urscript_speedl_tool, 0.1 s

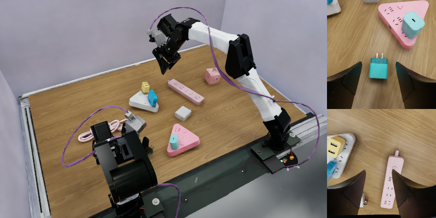R 14 712 971, -43 87 26, 61 7 79, 49. L -69 774 584, 65 35 67, 72 0 -70, 65. Camera 837, 0 71 70, 100 -1 0

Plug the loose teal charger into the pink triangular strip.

speedl(in_tool([0.000, 0.000, 0.000, 0.00, 0.00, 0.00]), a=5) # right
rq_move(106) # right
speedl(in_tool([-0.080, 0.008, 0.031, -0.12, -0.03, 0.02]), a=5) # left
rq_move(52) # left
